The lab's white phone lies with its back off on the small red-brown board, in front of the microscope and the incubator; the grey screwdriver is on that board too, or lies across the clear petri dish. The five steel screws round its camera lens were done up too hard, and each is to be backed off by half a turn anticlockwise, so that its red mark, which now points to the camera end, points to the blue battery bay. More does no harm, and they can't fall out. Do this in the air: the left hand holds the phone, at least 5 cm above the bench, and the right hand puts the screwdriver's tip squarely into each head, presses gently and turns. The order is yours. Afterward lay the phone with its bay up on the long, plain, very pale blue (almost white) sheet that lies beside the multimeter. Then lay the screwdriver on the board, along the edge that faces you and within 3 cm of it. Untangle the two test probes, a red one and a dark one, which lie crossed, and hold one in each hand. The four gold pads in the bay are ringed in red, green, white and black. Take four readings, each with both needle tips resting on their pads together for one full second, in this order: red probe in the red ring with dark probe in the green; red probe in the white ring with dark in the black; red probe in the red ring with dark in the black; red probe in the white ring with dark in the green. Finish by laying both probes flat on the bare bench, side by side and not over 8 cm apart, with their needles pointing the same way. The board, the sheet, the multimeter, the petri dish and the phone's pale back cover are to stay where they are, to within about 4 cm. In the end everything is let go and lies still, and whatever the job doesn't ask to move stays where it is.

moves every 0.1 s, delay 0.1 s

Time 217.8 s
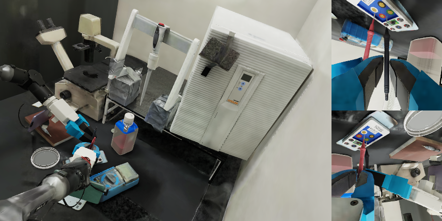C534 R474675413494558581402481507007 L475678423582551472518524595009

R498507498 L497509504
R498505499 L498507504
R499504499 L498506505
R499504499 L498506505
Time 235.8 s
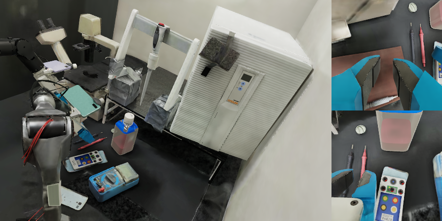C534 R469688437541579546571504429021 L436682462551585513564473428020

R500480490
R498488494
R497492497
R496493498
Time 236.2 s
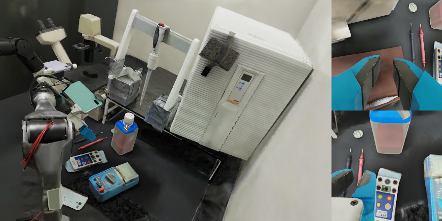C534 R470683435542579545570503429021 L436682462551585513564473428020

R496493498
R497494499
R498496499
hold
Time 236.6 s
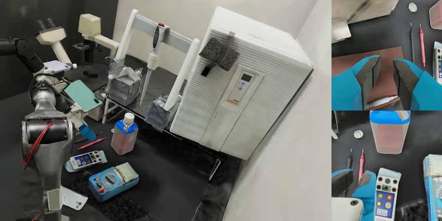C534 R470681434542579545570504429021 L436682462551585513564473428020

hold
hold
hold
hold
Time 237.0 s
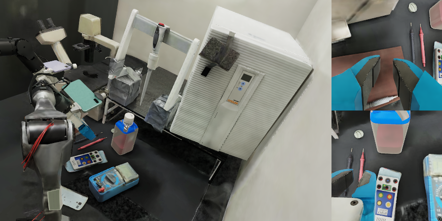C534 R470681434542579545570504429021 L436682462551585513564473428020

hold
hold
hold
hold
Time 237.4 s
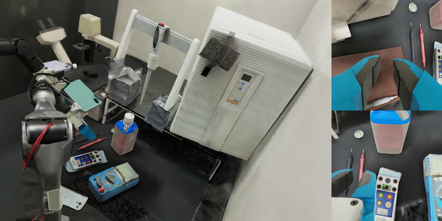C534 R470681434542579545570504429021 L436682462551585513564473428020

hold
hold
hold
hold
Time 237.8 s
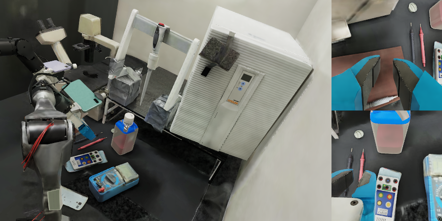C534 R470681434542579545570504429021 L436682462551585513564473428020

done
